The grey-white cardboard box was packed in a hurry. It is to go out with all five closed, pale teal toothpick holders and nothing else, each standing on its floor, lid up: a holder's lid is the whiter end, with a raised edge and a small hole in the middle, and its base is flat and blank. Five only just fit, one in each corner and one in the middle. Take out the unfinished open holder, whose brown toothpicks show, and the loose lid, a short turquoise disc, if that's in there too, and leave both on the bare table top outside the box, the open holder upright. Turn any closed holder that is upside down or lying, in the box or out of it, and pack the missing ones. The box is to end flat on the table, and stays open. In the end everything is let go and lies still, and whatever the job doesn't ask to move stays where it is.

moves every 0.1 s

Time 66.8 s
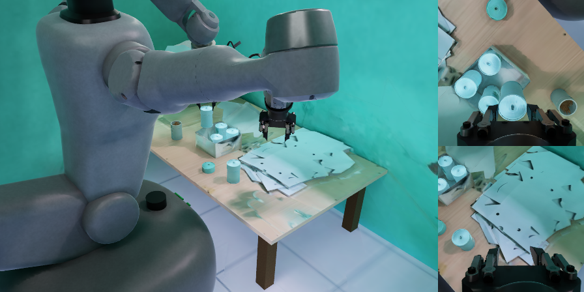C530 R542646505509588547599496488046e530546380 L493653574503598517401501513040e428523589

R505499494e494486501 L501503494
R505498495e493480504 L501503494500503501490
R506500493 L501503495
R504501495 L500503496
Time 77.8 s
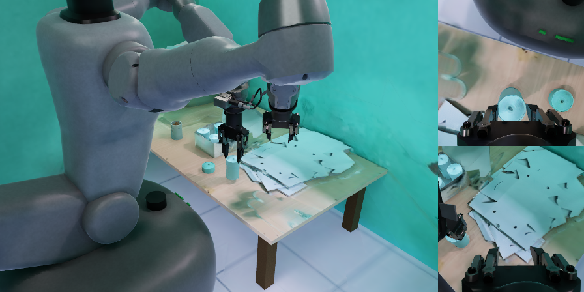C530 R544645503509588547599496487046e527540380 L514669519500600499417501556040e463559584

L501465513
L497474524500502499490
L495480531500504499490
L495486531501503499490
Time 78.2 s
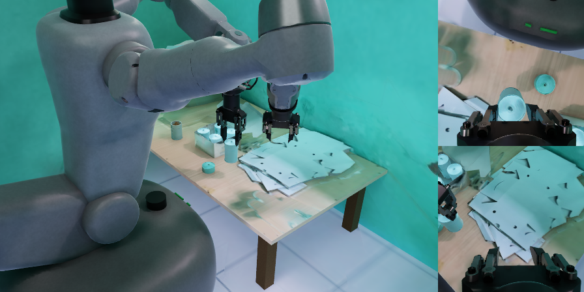C530 R544645503509588547599496487046e527540380 L512660528501600498419502559040e454553590

L494488531501502500490
L493489534501503500490
L494489539501503499490
L496492524e483484505
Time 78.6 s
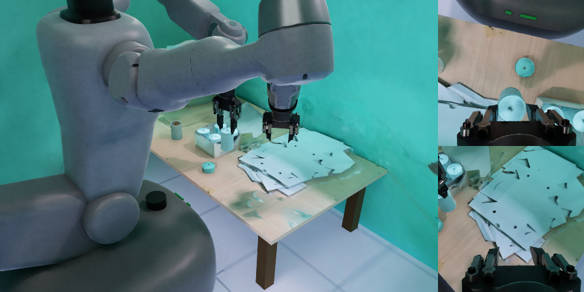C530 R544645503509588547599496487046e527540380 L509657541500600498421501562040e444551595

L496492524501502499490e484482503
L495490530501503500490
L494489539501502500490
L498491525
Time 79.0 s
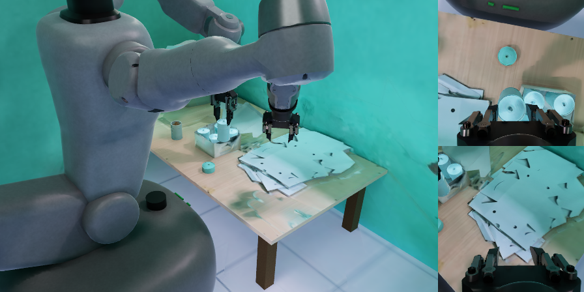C530 R544645503509588547599496487046e527540380 L507655550500600498424501565040e438547597

L497492525501501499490
L496491527500503499490
L495491530e480488503
L497492524501501499490e486487500
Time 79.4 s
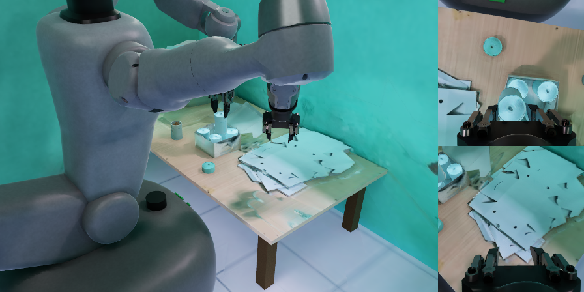C530 R544645503509588547599496487046e527540380 L505653560500600498426501567040e430545600

L499494516
L500499512501501499490
L500501511
L499501512500501500490
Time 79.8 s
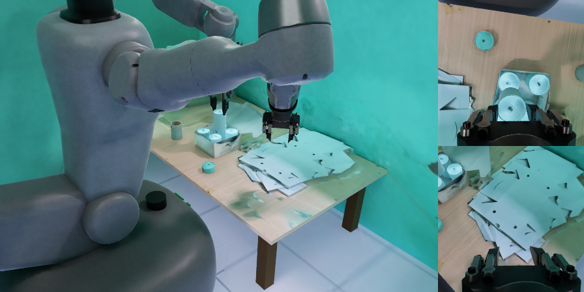C530 R544645503509588547599496487046e527540380 L504653565501600499427501568040e428544600

L499501510
L500501508500501500490
L499502506e498496499
L499503506e498496499
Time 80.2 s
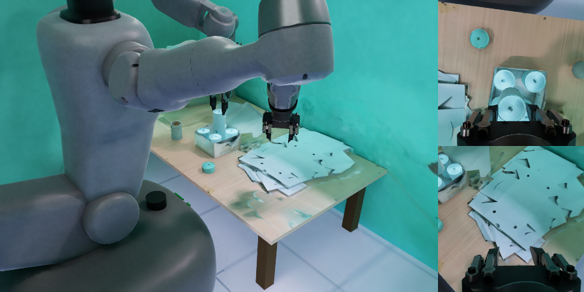C530 R544645503509588547599496487046e527540380 L503655568500600498428501569040e427545601

L499501507501501499490
L502498507
L501497504
L501497502
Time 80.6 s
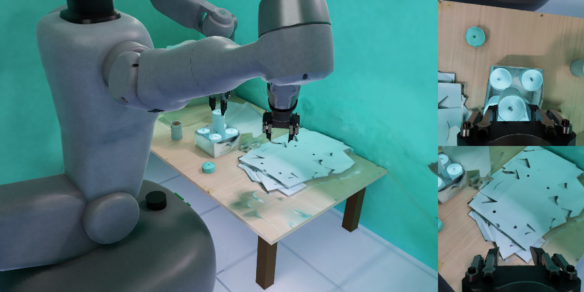C530 R544645503509588547599496487046e527540380 L503655570501600499428501570040e426545601

L501497502
L502497502
L502497502
L501497501
L501497501
L502496501
L500497503
L499498504
L499500503
L500502501
L501503501
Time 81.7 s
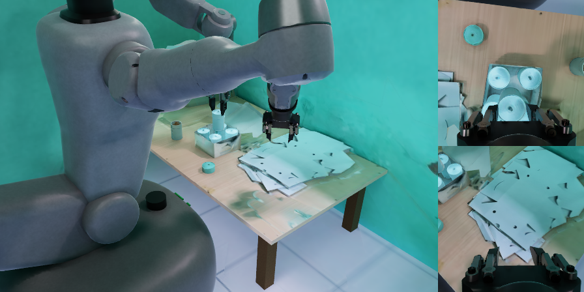C530 R544645503509588547599496487046e527540380 L502656570501600499428502570040e425545601

L500505500
L499507500
L499507500
L499506500
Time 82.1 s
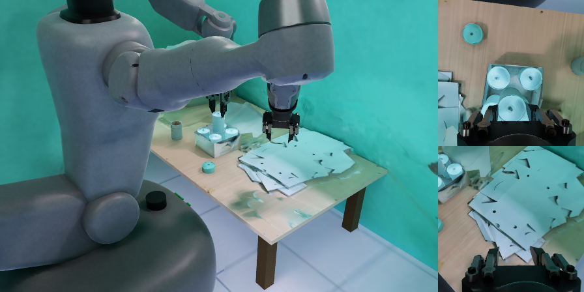C530 R544645503509588547599496487046e527540380 L502658571501600499428502570040e426546601

L500506500
L500500500
hold
hold
hold
hold
L500502500
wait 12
L499500500
L499498500
L498498498
L497497497
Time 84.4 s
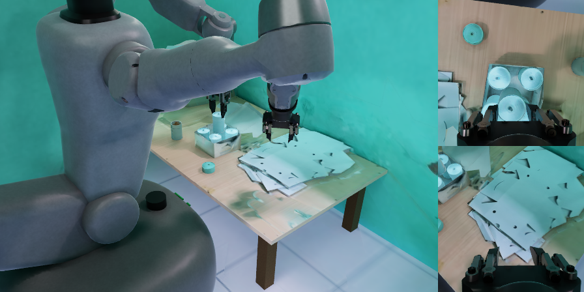C530 R544645503509588547599496487046e527540380 L502658570501600499428502570040e426546601

L496497497
L497497498
L499498500
L500498501
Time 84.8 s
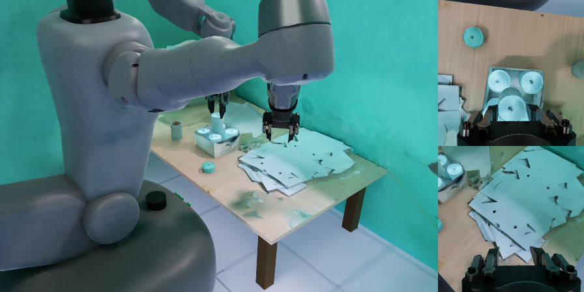C530 R544645503509588547599496487046e527540380 L502658569501600499428502570040e426546601

L500497501
L500497501
L500498501
L500498501
L500497501
L500500501
L501502501
L500503501
L499505500
L499507500
